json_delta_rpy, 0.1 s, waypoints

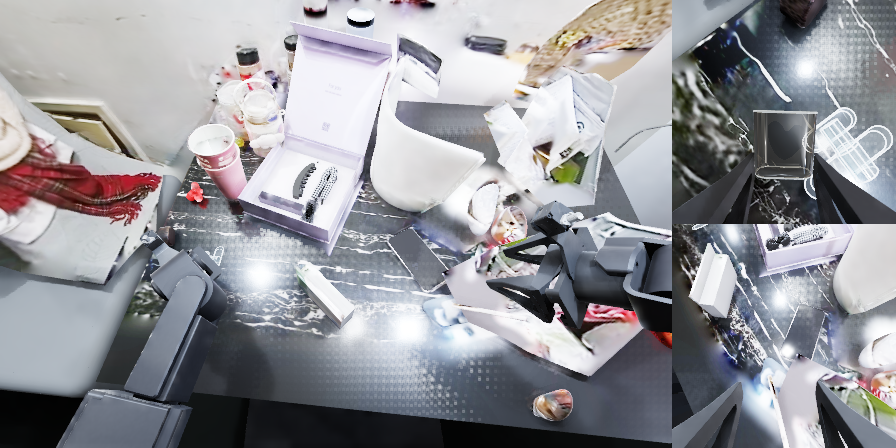R 370 -211 224, 40 50 -77, 79 -61 1, 56. L 433 319 18, 29 32 -90, 74 -67 0, 44. Base. Camera 219 25 614, 50 0 -87, -1 -100 0

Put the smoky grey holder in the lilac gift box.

{"right": {"position": {"x": -0.9, "y": -0.5, "z": 2.3}, "rotation": {"roll": -0.1, "pitch": -0.2, "yaw": -0.1}, "grip": 0.57}, "left": {"rotation": {"roll": 0.6, "pitch": -0.4, "yaw": 0.0}, "grip": 0.38}}
